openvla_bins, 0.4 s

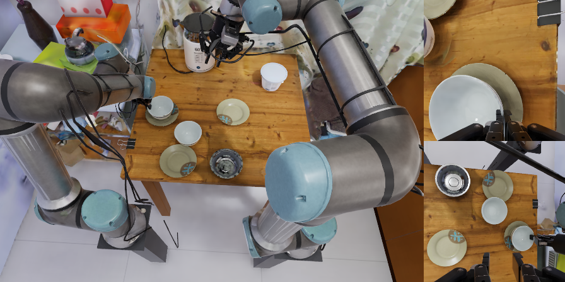R 4 -256 831, -30 47 83, -95 -20 -23, 33. L -281 -155 1157, 29 50 82, -96 10 27, 4. Camera 981, 1 -51 -86

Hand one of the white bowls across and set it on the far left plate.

128 128 128 128 128 128 96 128 127 127 129 129 128 10
